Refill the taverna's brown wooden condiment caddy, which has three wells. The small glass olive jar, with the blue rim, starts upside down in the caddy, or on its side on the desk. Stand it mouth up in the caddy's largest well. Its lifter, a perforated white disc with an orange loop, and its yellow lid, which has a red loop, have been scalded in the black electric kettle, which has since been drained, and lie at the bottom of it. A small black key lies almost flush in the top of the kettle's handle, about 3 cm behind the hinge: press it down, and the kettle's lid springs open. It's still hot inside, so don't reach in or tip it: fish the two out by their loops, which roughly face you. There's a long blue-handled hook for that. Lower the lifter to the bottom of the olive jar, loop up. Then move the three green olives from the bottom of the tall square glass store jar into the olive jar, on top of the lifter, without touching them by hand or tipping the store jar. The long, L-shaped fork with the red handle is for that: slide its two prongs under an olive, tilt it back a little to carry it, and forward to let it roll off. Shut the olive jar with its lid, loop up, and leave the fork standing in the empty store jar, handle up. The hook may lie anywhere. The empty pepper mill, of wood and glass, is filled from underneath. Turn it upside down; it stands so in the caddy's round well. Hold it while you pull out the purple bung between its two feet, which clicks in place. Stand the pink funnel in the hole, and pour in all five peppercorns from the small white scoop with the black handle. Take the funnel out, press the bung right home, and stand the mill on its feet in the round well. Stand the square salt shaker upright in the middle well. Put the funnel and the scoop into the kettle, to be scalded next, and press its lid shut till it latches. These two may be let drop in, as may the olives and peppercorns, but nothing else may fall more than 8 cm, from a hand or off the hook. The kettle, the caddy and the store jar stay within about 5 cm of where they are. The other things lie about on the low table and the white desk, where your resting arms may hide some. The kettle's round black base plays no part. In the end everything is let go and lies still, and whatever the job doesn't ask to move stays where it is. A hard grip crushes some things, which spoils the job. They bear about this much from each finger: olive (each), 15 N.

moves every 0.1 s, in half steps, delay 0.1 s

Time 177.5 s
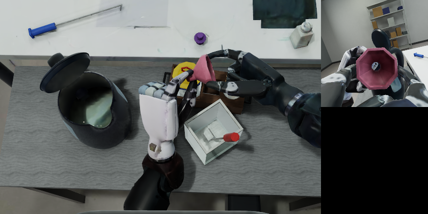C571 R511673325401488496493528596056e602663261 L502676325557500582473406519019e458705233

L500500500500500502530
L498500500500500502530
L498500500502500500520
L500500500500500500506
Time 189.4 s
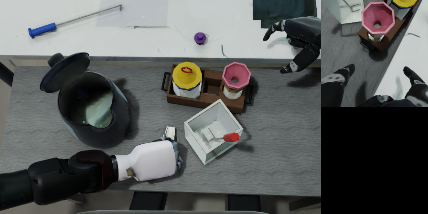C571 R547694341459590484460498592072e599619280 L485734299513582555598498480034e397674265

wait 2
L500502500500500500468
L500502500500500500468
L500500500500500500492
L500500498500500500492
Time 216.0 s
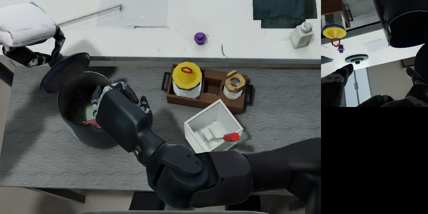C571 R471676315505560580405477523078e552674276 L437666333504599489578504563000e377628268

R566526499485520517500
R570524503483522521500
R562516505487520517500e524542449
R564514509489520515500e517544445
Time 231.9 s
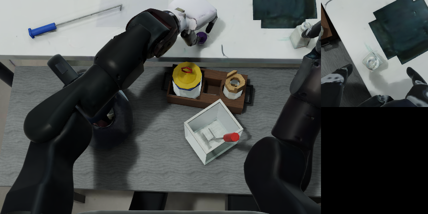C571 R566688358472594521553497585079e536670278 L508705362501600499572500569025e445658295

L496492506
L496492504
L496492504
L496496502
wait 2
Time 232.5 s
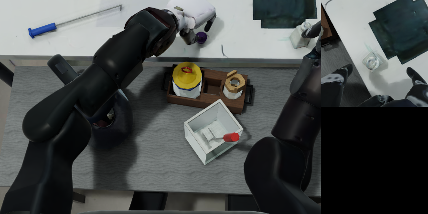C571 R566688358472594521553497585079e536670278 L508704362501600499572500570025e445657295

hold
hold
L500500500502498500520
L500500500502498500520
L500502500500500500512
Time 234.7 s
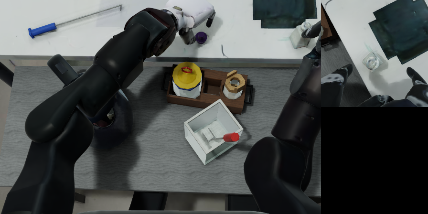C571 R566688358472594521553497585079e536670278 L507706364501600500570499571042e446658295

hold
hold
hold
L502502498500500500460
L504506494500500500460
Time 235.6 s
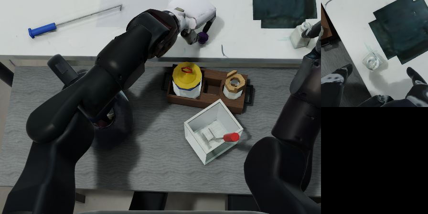C571 R566688358472594521553497585079e536670278 L508706363501600501571499570012e446658295

hold
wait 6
L500470498
L502438494
L517434477502508498493
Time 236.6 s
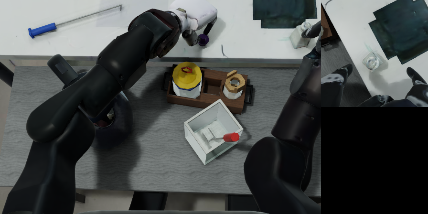C571 R566688358472594521553497585079e536670278 L509705361499600498572502570012e446658295

L528440467506514496493
L532460456504514496493
L536472450504514496493
L534480446502516496493
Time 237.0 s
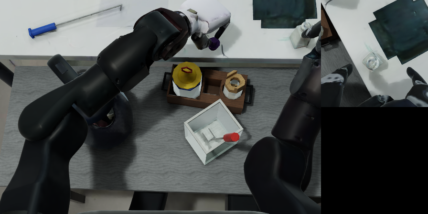C571 R566688358472594521553497585079e536670278 L514697355500600499577501564012e443656296

L533486444500516498493
L532488448500514498493
L530488457502512496493
L526490463502510496493
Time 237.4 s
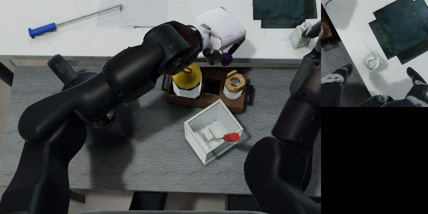C571 R566688358472594521553497585079e536670278 L520694344500600499583501556012e443658295

L521492469502508498493
L515492479e508516492
L510500492e508520490
L508508496500502496493
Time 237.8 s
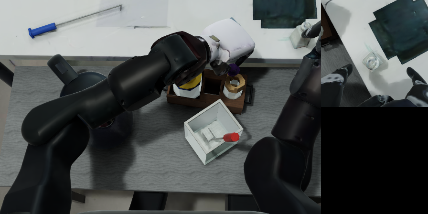C571 R566688358472594521553497585079e536670278 L524694337499600500586501551012e444660294

L506512498
L506508500
L504508502
L504508500
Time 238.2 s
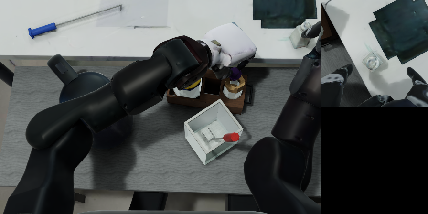C571 R566688358472594521553497585079e536670278 L525697336499600499587501550012e444662293

L504508500502502496493
L504502502
L502498504
L502494506
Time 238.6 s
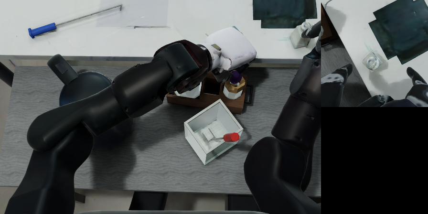C571 R566688358472594521553497585079e536670278 L525699335500600499587501549012e444664292

L502492506
L502494504
L500496504
L500498502
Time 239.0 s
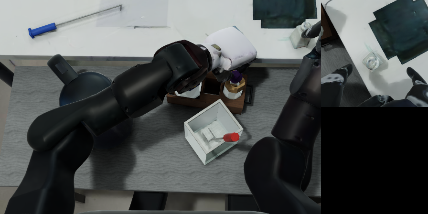C571 R566688358472594521553497585079e536670278 L525699335500600499587500549012e444664292

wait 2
L502506502
L502514504
L502518502
L502518500
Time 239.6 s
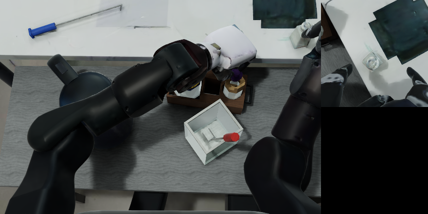C571 R566688358472594521553497585079e536670278 L526700336501600500587499549012e444664292

L502518498
L502516496
L502516496
L502516496
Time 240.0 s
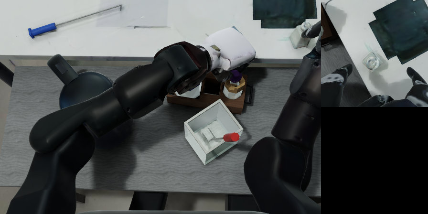C571 R566688358472594521553497585079e536670278 L526702337501600500587499550012e445665291

L502516496
L502516496
L502518496
L500520496
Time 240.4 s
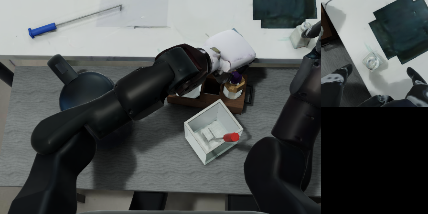C571 R566688358472594521553497585080e536670278 L526704337502600500587498549012e445666291

L498524494
L496528492
L494530492
L498522492
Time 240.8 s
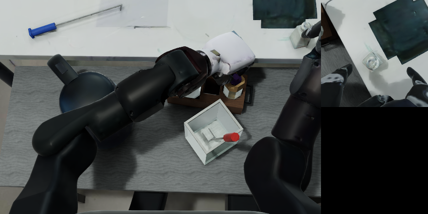C571 R566688358472594521553497585080e536670278 L526707336502600500587498549012e445667290

L498522492
L498522492
L494524492
L492528490
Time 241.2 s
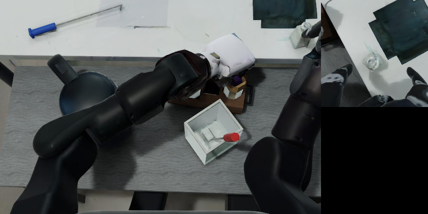C571 R566688358472594521553497585080e536670278 L526708336503600501587497549012e445668289

L492528492
L490528492496498504493
L490528492494498504493
L500500500500500500493
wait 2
L498504500
R496514502500500500462
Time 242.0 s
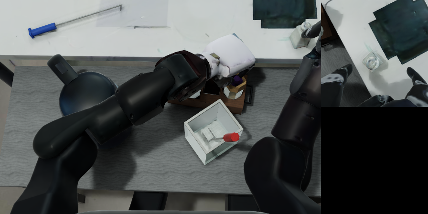C571 R566688358472594521553497585080e536670278 L527708336504600501587496549012e445669289

R494524504500500500462
R490530502498500502483
R490526498
R494524498e482498499
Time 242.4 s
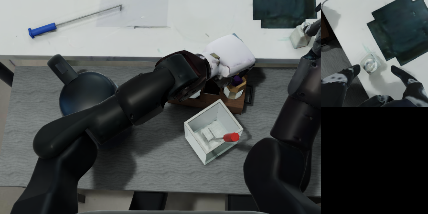C571 R566689359472593522553496585044e536671278 L527708336504600501587496549012e445669289

R496522498e482498499
R490522498
R488518501
R492518500
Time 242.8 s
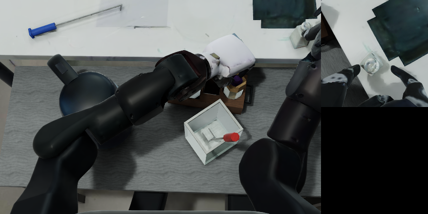C571 R566693359471593522554497584044e534671277 L527708336504600501587496549012e445668289

R494518500
R494516498
R496512498
R496508498
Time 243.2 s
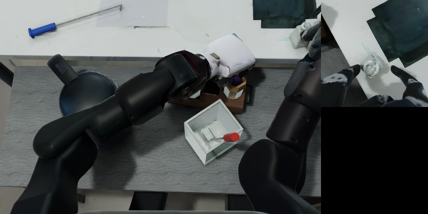C571 R565695359472593522554497584044e534671277 L527708336504600501587496549012e445668289

R496508498
R496508498
R496508498
R496506500
R498504500
hold
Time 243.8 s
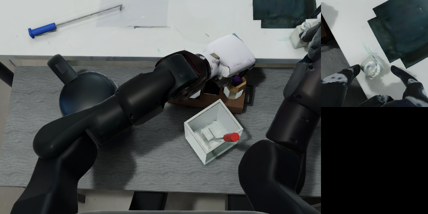C571 R565696359471593521553497584044e533671277 L527708336504600501587496549012e445668289

hold
hold
R500500500500500500460 L498498498500500500540
R498502500500500500460 L496492496500500500540
R498502498500500500482 L498492496500500500540
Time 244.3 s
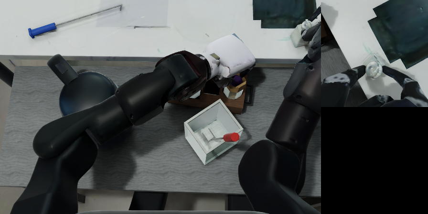C571 R565696359471593521553497585022e533671277 L527708336504600502587496548028e445668289

R500502498500500500482 L498492498498500500525
R500502498500500500482 L496496502498498500515
L496496502500498500506
L498496502
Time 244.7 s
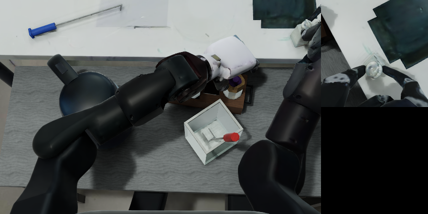C571 R565696359471593521553497585022e533671277 L527708335503600501588496548061e445668289

L498496502
hold
hold
hold
